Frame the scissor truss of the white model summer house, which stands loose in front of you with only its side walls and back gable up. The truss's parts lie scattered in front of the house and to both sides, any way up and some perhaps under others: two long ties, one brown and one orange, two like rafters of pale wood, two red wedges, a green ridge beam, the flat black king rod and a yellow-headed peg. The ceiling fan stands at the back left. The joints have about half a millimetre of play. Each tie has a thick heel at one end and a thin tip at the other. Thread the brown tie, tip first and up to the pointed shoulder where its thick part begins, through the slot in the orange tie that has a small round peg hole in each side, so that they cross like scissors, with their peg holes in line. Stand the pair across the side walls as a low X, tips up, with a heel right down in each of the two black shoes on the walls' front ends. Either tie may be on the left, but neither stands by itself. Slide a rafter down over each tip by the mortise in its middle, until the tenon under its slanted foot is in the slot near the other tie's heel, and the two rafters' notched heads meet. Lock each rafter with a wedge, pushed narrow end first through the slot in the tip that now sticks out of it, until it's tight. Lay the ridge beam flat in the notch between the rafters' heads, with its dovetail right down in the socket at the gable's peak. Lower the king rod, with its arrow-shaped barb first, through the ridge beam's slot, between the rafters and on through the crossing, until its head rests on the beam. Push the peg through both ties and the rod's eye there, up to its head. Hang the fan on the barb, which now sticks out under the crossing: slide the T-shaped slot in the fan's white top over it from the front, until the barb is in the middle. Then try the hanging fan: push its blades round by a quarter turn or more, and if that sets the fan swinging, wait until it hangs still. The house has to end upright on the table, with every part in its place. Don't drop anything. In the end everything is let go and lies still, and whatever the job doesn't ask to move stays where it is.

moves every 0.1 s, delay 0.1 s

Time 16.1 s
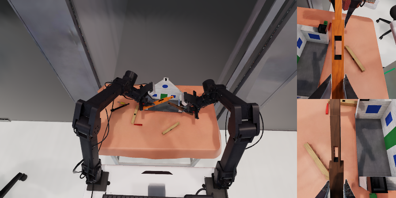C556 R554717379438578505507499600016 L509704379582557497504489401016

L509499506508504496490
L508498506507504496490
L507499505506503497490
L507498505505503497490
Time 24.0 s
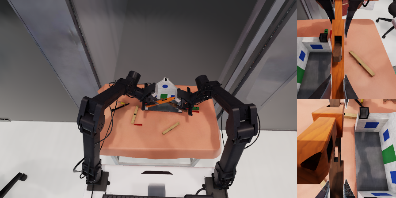C556 R545710380438578505506499600016 L514706382585552495494500400016

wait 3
R499498500
R496496501500499500490
R497496501
R496496501
R494497501
R493496501
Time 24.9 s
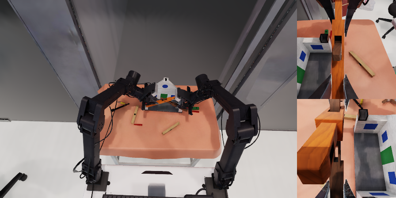C556 R545709380438578505506498600016 L514705382585552495494500400016

R491495500
R490495500
R492496500
R492495501
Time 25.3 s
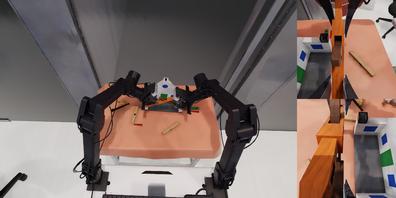C556 R543708381438579505506498600016 L514705382585552495494500400016

R491494501
R491494501
R491495500
R490494501
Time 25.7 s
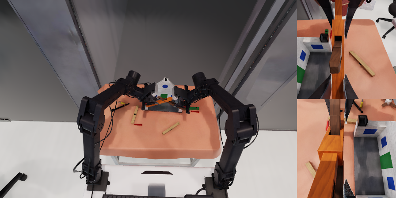C556 R541707381439579505506498600016 L514705382585552495494500400016

R491495501
R491495501500501501490
R490494501
R493495501
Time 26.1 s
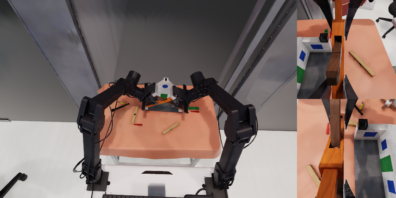C556 R538705381438579505506499600016 L514706382585552495494500400016

R497497502
R498498502
R498498502
R498498501
R499498501
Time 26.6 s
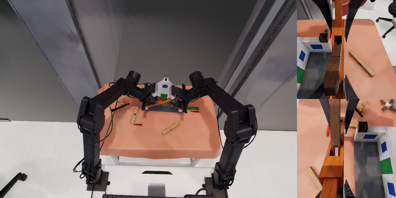C556 R537705381438578505506499600016 L514706382585552495494500400016

R499498501
hold
hold
hold
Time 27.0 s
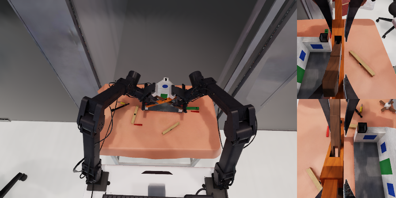C556 R537704381438578505506499600016 L514706382585552495494500400016

hold
R501502511 L501501510500500501490
R502504521501500498490 L501503520500500502490
R501507524500499497490 L500506524500500504490
R502508522499499496490 L500507523500500505490
R502506512 L500505513500500503490
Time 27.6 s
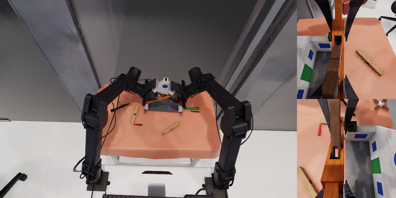C556 R537705389440580507507497600016 L515706390584554496494501400016

R501505510499499498490 L500505510500500503490
R501505513 L500504513500500503490
R501505514499499498490 L500505514500500503490
R501505507 L500504508
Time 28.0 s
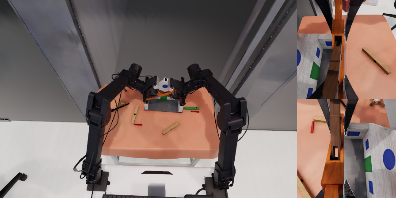C556 R538706395443582506507497600016 L515707396583556496494501400016

R501507502499499498490 L499507502499500504490
R500510499 L499509500500500504490
R501511499499500497490 L499511499500500504490
R501512500499500497490 L499512500500499505490
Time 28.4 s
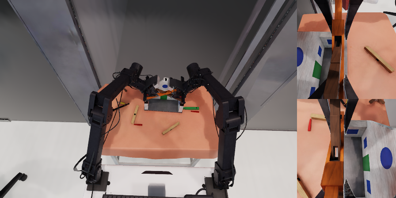C556 R538707396444583506507498600016 L515709397582558496494501400016

R501513500499500497490 L499512500500499505490
R501513500499500497490 L499513500500499505490
R501510500 L499510500500500503490
R501506500 L499506500
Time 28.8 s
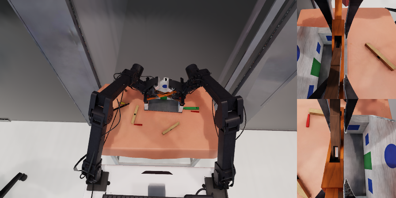C556 R539710396447585505507498600016 L515712397580560496494501400016

R500504500 L499504500
R500504500 L499504500
R500504500 L499504500
R500504500 L499504500
R500503500 L499503500
R500502500 L499502500
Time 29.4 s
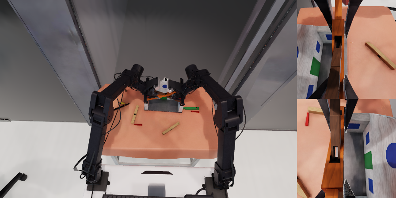C556 R539711396448585505507498600016 L515713397579561496494501400016

L499502499
hold
hold
hold
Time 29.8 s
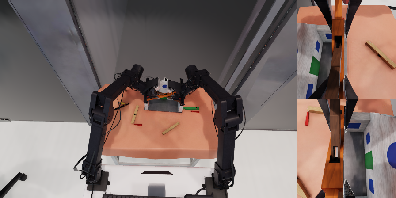C556 R538712396448585505506498600016 L515713397579561496494501400016

hold
R500501500 L500502500
R500502500499499500490 L500503500499500501490
R499502500 L500503500
R499502499 L500502500
L500501500
